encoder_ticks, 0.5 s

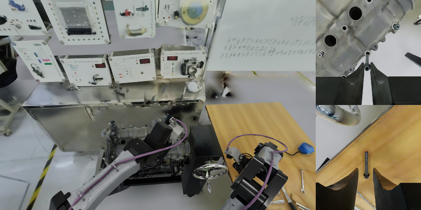R joints -51 114 81 -61 -17 -99, 236 -475 41, 18 24 -95, 74 -67 -3, 23. L joints -46 93 87 -42 -6 5, 308 -75 225, 54 -40 -74, -70 -70 -13, 9. Camera -50 -34 888, 70 -4 -72, -7 -100 -1
1472,3345,2971,1354,1855,924,23,1527,3108,3042,1565,1982,2103,9

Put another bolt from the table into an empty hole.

1472,3345,2971,1354,1855,924,24,1530,3127,3048,1563,1982,2099,0
